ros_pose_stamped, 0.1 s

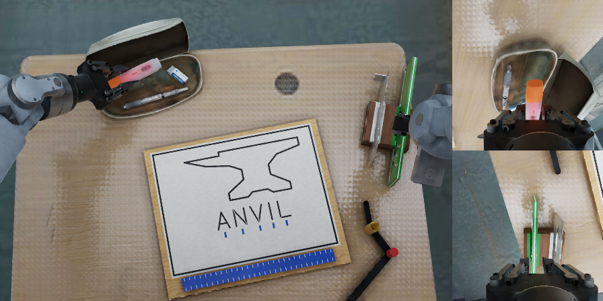R 498 -304 112, 30 -8 -95, 25 97 0, 22. L 644 214 65, 44 -58 -69, 88 43 20, 25. Camera 110 50 1324, 28 -1 -96, -4 -100 0
right_pose: {position: {x: 0.4980, y: -0.3040, z: 0.1120}, orientation: {x: 0.123, y: 0.979, z: -0.022, w: 0.158}}
right_gripper: {position: 0.0218}
left_pose: {position: {x: 0.6443, y: 0.2143, z: 0.0649}, orientation: {x: 0.519, y: 0.757, z: -0.126, w: 0.376}}
left_gripper: {position: 0.0249}

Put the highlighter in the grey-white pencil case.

right_pose: {position: {x: 0.4981, y: -0.3039, z: 0.1119}, orientation: {x: 0.123, y: 0.979, z: -0.022, w: 0.159}}
right_gripper: {position: 0.0226}
left_pose: {position: {x: 0.6433, y: 0.2192, z: 0.0650}, orientation: {x: 0.519, y: 0.757, z: -0.125, w: 0.377}}
left_gripper: {position: 0.0135}
